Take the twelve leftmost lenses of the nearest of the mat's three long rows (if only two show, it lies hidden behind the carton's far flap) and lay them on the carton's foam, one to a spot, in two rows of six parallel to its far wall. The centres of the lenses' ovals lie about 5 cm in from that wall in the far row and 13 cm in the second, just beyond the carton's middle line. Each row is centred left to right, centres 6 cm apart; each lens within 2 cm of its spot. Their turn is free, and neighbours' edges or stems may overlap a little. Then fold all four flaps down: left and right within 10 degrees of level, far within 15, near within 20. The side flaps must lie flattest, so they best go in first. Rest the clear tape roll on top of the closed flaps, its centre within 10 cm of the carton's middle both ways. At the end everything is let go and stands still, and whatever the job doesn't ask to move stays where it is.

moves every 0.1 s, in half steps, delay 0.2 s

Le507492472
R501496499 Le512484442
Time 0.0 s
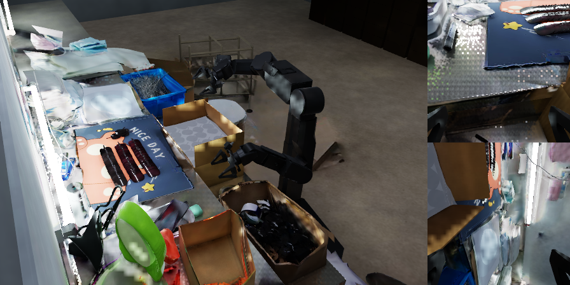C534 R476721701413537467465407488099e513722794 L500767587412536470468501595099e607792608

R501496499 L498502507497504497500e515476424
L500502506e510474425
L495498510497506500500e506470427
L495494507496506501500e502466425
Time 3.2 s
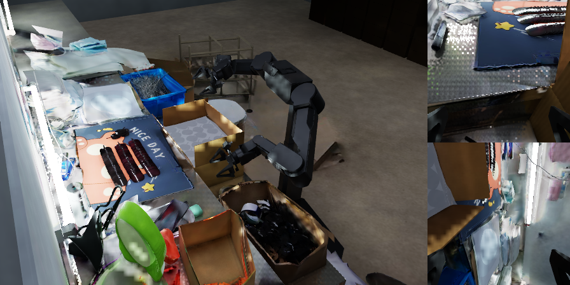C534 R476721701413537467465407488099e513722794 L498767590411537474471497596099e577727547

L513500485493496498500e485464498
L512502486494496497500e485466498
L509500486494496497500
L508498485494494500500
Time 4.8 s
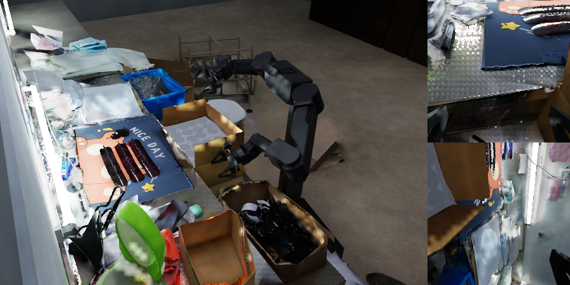C534 R476721701413537467465407488099e513722794 L499766587412538471468500595099e573717546

L446388468
L421380470499508496500
L401392472502516485500
L384422474501520475493
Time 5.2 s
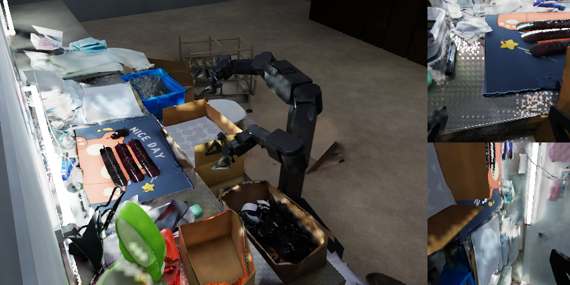C534 R476721701413537467465407488099e513722794 L489747586412542478475499597099e572701546

L375448485504526466493
L374476502504530463490
L377486496506526465494
L377498499507526464492
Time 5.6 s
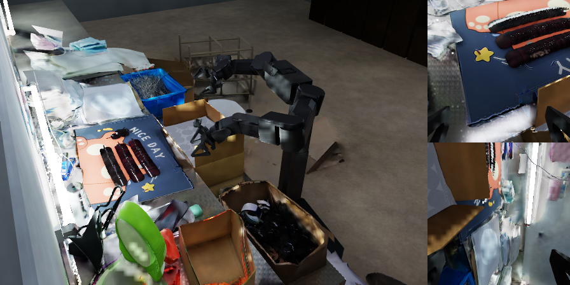C534 R476721701413537467465407488099e513722794 L467737589426567505504496600088e564681552

L370500500507526464495
L364526503506518471494
L358552505505514473500
L381586509505506482500
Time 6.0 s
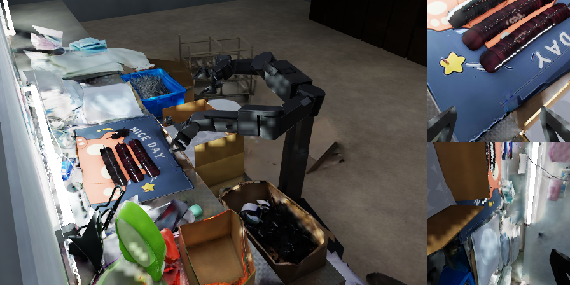C534 R476721701413537467465407488099e513722794 L449737593445581521522490597080e548680563

L395590510503500492500
L423570502501494499500
L451548496500490500500
L476518492
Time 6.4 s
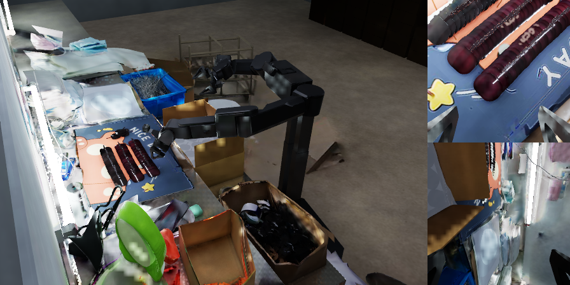C534 R476721701413537467465407488099e513722794 L432752597454585526526486595078e531688578

L485502492
L493502510
L494502514
L494500511
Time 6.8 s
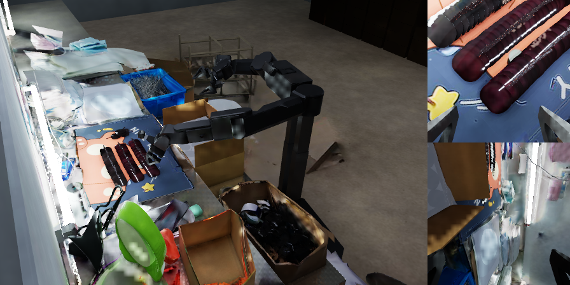C534 R476721701413537467465407488099e513722794 L429754594452585524523486596078e527692582

L497502506
L499504499
L501506499
L501506499
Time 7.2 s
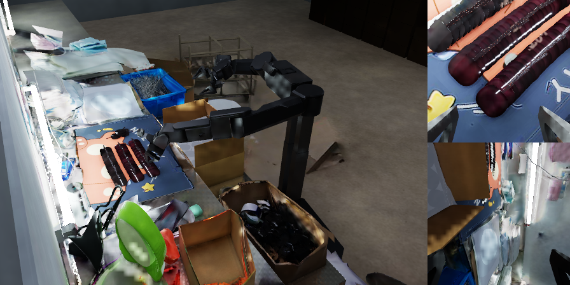C534 R476721701413537467465407488099e513722794 L428753596452584524523486596078e526693583

L501506501
L501504501
hold
hold
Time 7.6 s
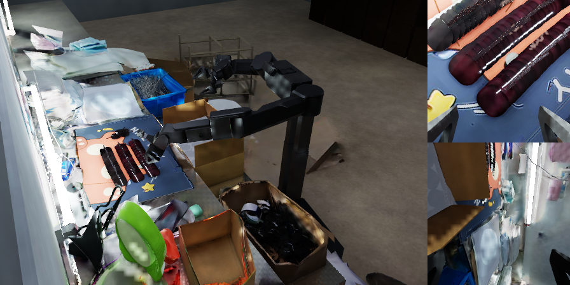C534 R476721701413537467465407488099e513722794 L428754595452584524523485596078e526693583

hold
L503520500
L503540500
L510570499
L510584496
L509570495
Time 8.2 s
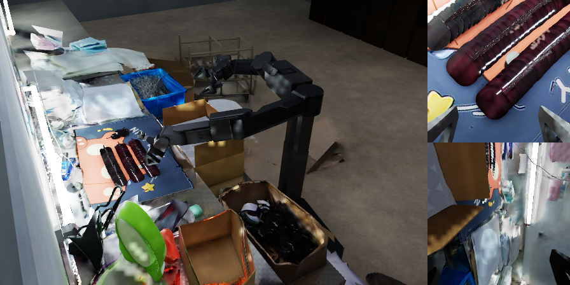C534 R476721701413537467465407488099e513722794 L429760596452584525524485596078e526696583

L505554493
L500534492
L500528489
L502518490
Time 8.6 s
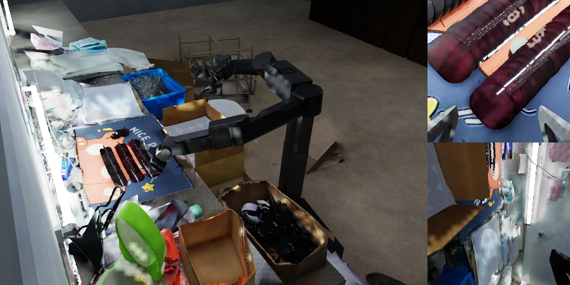C534 R476721701413537467465407488099e513722794 L430771596452584526524484596078e525703584

L502510493
L500504494
L500502494
L500504494
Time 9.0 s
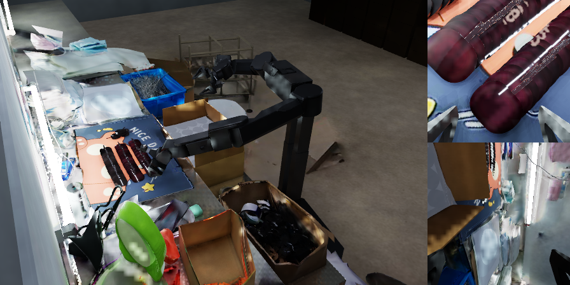C534 R476721701413537467465407488099e513722794 L430773596452584525523484596078e525704585

L502504493
L502502496
hold
hold
hold
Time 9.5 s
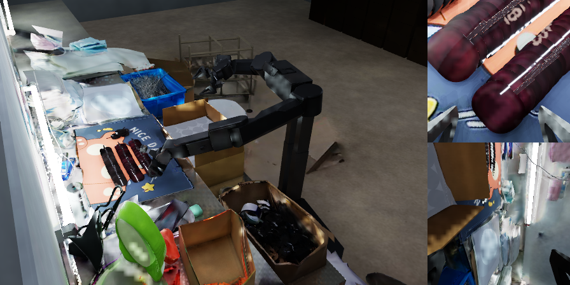C534 R476721701413537467465407488099e513722794 L430774595452584525523485596078e524705586

L499508499503502500500
L496518498506502497500
L495524494504496499500
L496526496503494500500
L500500500500500500500
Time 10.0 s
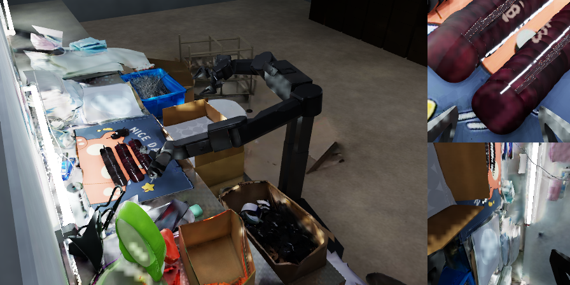C534 R476721701413537467465407488099e513722794 L430776595453585526525484596078e524706587

hold
L500498503
hold
hold
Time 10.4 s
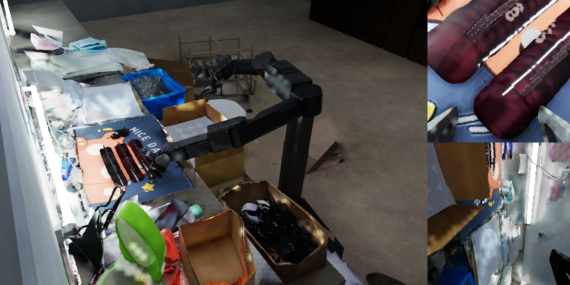C534 R476721701413537467465407488099e513722794 L429776595453584526525484596078e523707588

L498498504
L500498503
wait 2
L500502503
L498506504503498500500
L498506504
L500506506
L500506506
L500506506
L500506506
L500506506
L500506506
L501506504
L501506504
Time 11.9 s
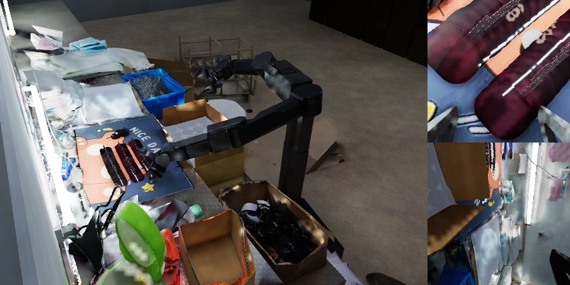C534 R476721701413537467465407488099e513722794 L429776595453584526524484596078e523707588

L501508504
L501506504
L503508503
L504506504
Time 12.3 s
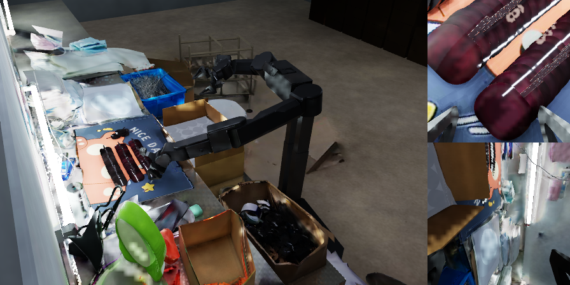C534 R476721701413537467465407488099e513722794 L429776595453584526524484596078e523707588

L504508504
L503508503499500499495
L503508503497500500495
L504508504497502500494
L505504509499504499494
L507504507499504499494
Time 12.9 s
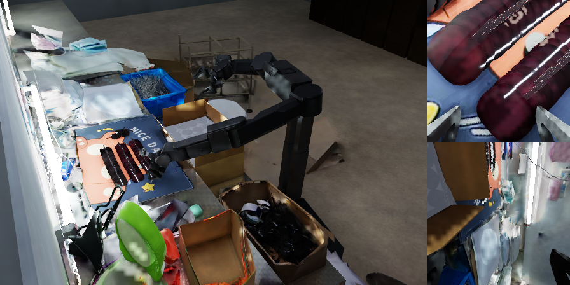C534 R476721701413537467465407488099e513722794 L428776594451584525522484596072e523707588

L505504506499504499494
L505504506499504499494
L504502504499502499494
L504502504499502499494
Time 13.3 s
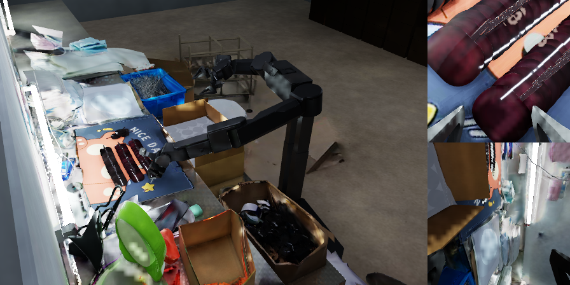C534 R476721701413537467465407488099e513722794 L428777595451584525522484596063e523707588

L504502504499504499494
L504502504499502499494
L502502496497498500494
L502502496497500500495
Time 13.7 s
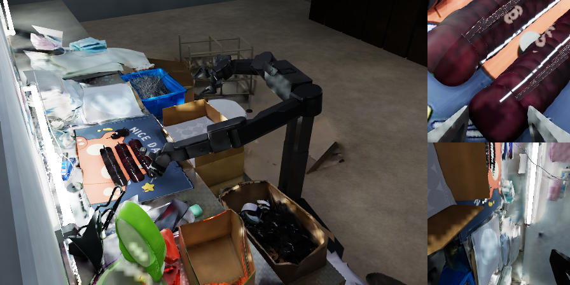C534 R476721701413537467465407488099e513722794 L429777596452584526523484596056e523707588

L502502493499500499495
L502502490499500499495
L500488479496498501500
L496476471496496504500
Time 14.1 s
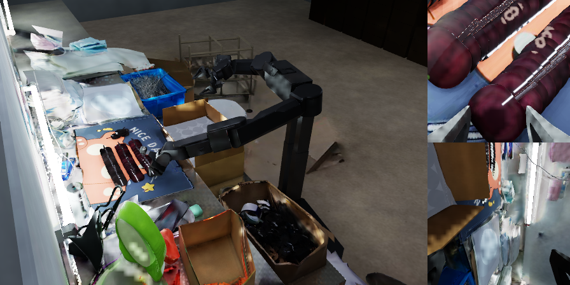C534 R476721701413537467465407488099e513722794 L429777597452584527525484595052e523707588

L490460471497498506500
L486446467497498508500
L482442462495494510500
L479434459497494511500
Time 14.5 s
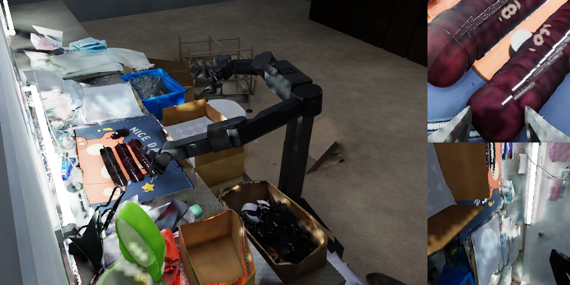C534 R476721701413537467465407488099e513722794 L429776598453584527526484595051e523706587

L482442465498496510500
L486458472498494507500
L487466471498494507500
L488466475498496507500
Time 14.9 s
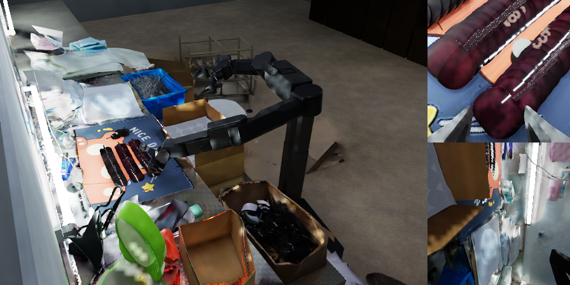C534 R476721701413537467465407488099e513722794 L428772596451583525526486596051e524704587

L488466475498496507500
L488466475500496506500
L490470477498496504500
L492482483498496504500
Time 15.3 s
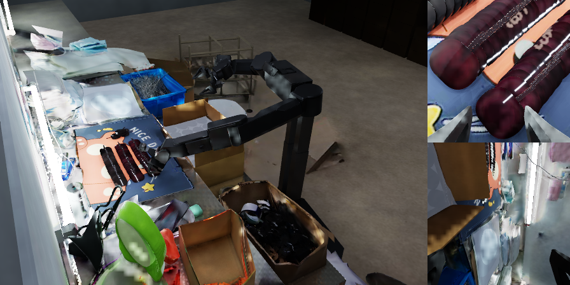C534 R476721701413537467465407488099e513722794 L428770595450583525526487596051e524704586

L496492487
L500496492
hold
hold
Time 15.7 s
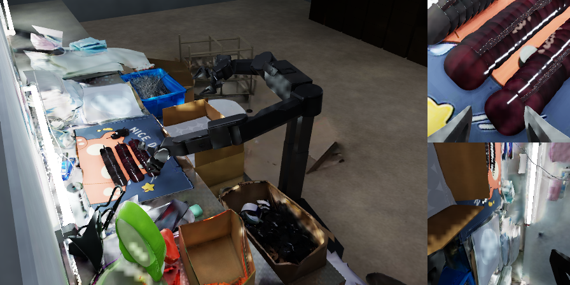C534 R476721701413537467465407488099e513722794 L427769593449582524525488596051e524702586

hold
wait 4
L509512513500502494526
L522524526500504489526
L517530528502504493516
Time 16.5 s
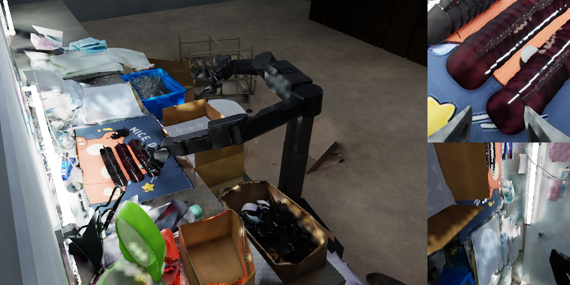C534 R476721701413537467465407488099e513722794 L427768592449583523524488596061e524702586

L510536523503504497500
L508530512
L508526509
L507524510
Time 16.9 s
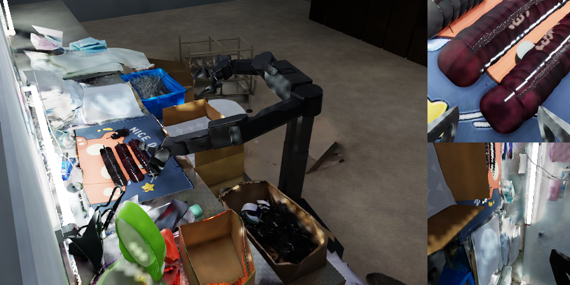C534 R476721701413537467465407488099e513722794 L428770595451584524525487596076e524702585

L507520510
L507520510
L507520510
L505518509
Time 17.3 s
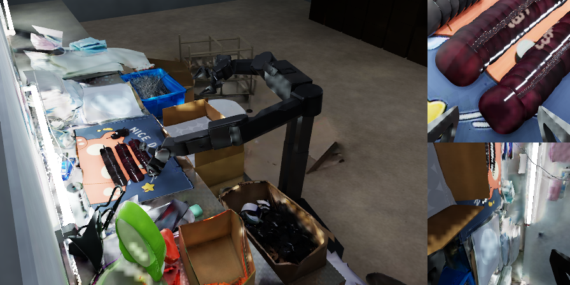C534 R476721701413537467465407488099e513722794 L429771595451584524525487596076e524703585

L503512506
L500504503
L498500504
hold
